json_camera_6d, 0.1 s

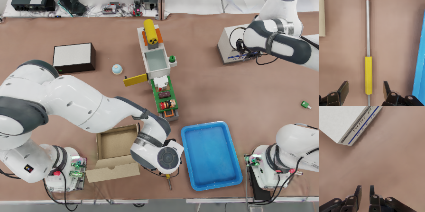R 416 -241 939, 1 35 94, 79 57 -22, 15. L 33 291 919, 1 35 93, 97 -22 7, 59. Camera 1053, -1 -35 -94
{"right": {"position": [0.416, -0.241, 0.939], "rotation": [0.608, -0.745, 0.274, 0.794, 0.566, -0.221], "gripper": 0.015}, "left": {"position": [0.033, 0.291, 0.919], "rotation": [-0.230, -0.909, 0.348, 0.973, -0.220, 0.068], "gripper": 0.059}}

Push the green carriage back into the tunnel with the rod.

{"right": {"position": [0.416, -0.241, 0.939], "rotation": [0.608, -0.745, 0.274, 0.794, 0.566, -0.221], "gripper": 0.015}, "left": {"position": [0.033, 0.295, 0.925], "rotation": [-0.230, -0.909, 0.348, 0.973, -0.220, 0.068], "gripper": 0.046}}
